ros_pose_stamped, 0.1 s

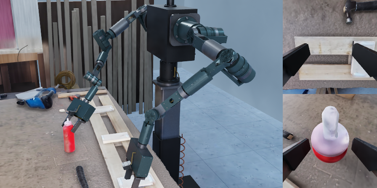R 633 73 136, 64 30 -71, 42 -91 0, 80. L 457 627 130, 29 0 -96, -2 -100 -1, 80. Base. Head 0 55. Camera 744 1637 878, -29 -89 -34, -95 31 0
right_pose: {position: {x: 0.6330, y: 0.0732, z: 0.1357}, orientation: {x: -0.902, y: -0.202, z: -0.373, w: 0.081}}
right_gripper: {position: 0.0800}
left_pose: {position: {x: 0.4569, y: 0.6266, z: 0.1299}, orientation: {x: -0.990, y: 0.009, z: -0.144, w: 0.002}}
left_gripper: {position: 0.0800}
base: {forward: 0.0000, left: 0.0000, turn_left: 0.000}
head: {pan: -0.001, tilt: 0.959}

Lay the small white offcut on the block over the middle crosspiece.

right_pose: {position: {x: 0.6086, y: 0.0650, z: 0.1430}, orientation: {x: -0.905, y: -0.197, z: -0.369, w: 0.084}}
left_pose: {position: {x: 0.4568, y: 0.6267, z: 0.1298}, orientation: {x: -0.990, y: 0.009, z: -0.144, w: 0.002}}
head: {pan: 0.000, tilt: 0.956}
